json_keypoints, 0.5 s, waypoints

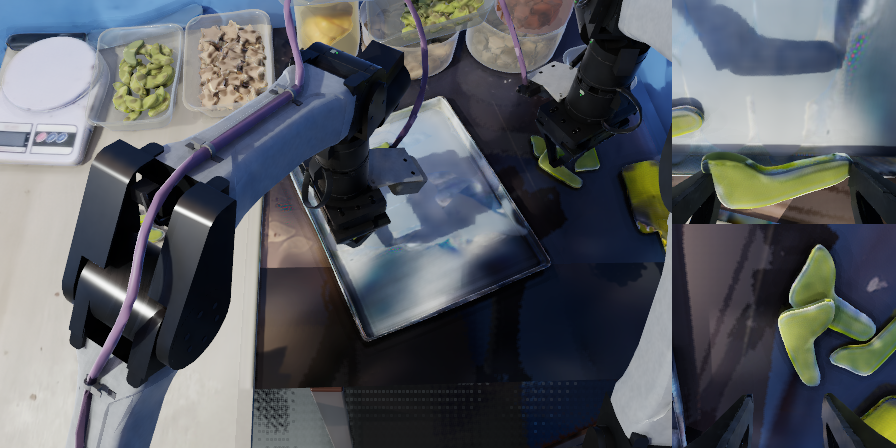R 386 -340 47, -5 0 -100, 37 -93 -2, 35. L 343 -36 43, -2 2 -100, -97 -25 2, 65. Camera -3 -3 688, 47 -3 -88, -15 -99 -5
{"right": {"points": [391.7, -339.8, 166.7, 375.4, -313.9, 47.5, 395.9, -365.2, 46.3]}, "left": {"points": [346.2, -37.9, 163.2, 302.1, -46.3, 44.0, 384.5, -24.7, 42.5]}}

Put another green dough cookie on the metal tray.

{"right": {"points": [385.9, -347.9, 172.3, 370.3, -324.4, 52.5, 400.4, -370.6, 52.2]}, "left": {"points": [346.2, -41.9, 160.5, 310.3, -51.1, 40.6, 379.9, -29.5, 40.3]}}
